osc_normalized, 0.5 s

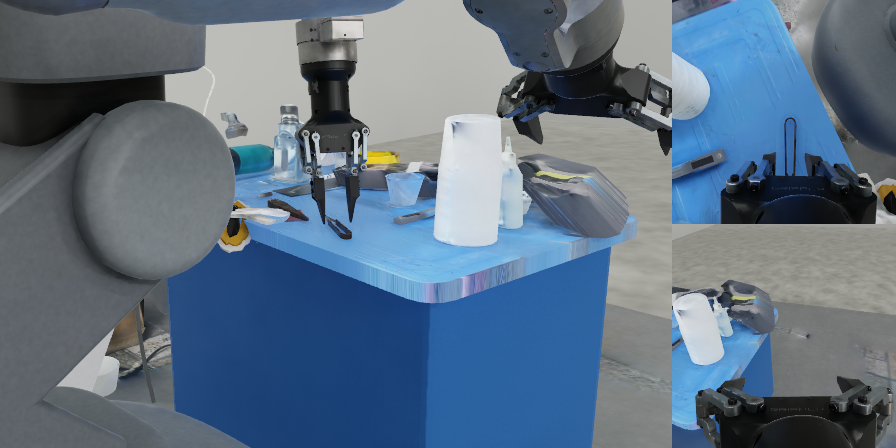R 299 -345 165, 79 18 -58, 23 -97 0, 103. L 370 32 20, -11 -18 -98, -85 53 0, 34. Camera -372 -649 295, 71 65 -27, 68 -74 0

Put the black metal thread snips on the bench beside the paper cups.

[0.000, 0.000, 0.000, 0.000, 0.000, 0.000, -1.00, -0.001, -0.005, -0.020, 0.000, 0.000, 0.000, 0.41]
